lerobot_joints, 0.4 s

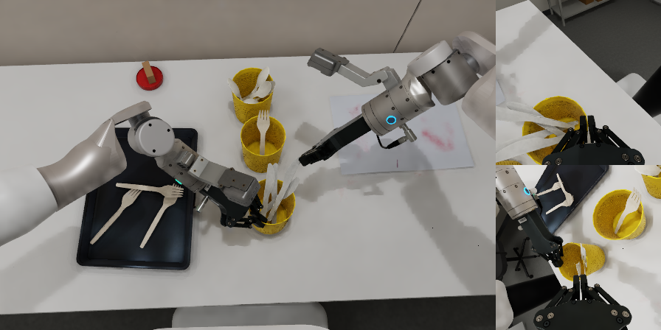R joints 101 44 -116 -80 87 49 54, 427 -117 186, -17 67 -73, 66 -46 -59, 2. L joints -78 34 104 -81 -50 -9 -60, 336 -38 107, -42 -71 -57, -85 52 -2, 3. Camera 149 -10 852, 38 -1 -93, -3 -100 0
{"right_j1.pos": 101.2, "right_j2.pos": 44.4, "right_j3.pos": -116.5, "right_j4.pos": -79.7, "right_j5.pos": 87.5, "right_j6.pos": 48.9, "right_j7.pos": 53.7, "right_grip.pos": 3, "left_j1.pos": -77.8, "left_j2.pos": 34.4, "left_j3.pos": 104.3, "left_j4.pos": -81.2, "left_j5.pos": -50.4, "left_j6.pos": -8.5, "left_j7.pos": -60.5, "left_grip.pos": 5}

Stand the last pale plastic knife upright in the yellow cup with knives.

{"right_j1.pos": 98.8, "right_j2.pos": 38.6, "right_j3.pos": -118.1, "right_j4.pos": -73.5, "right_j5.pos": 83.1, "right_j6.pos": 45.0, "right_j7.pos": 60.2, "right_grip.pos": 0, "left_j1.pos": -77.8, "left_j2.pos": 34.4, "left_j3.pos": 104.3, "left_j4.pos": -81.2, "left_j5.pos": -50.4, "left_j6.pos": -8.5, "left_j7.pos": -60.5, "left_grip.pos": 0}
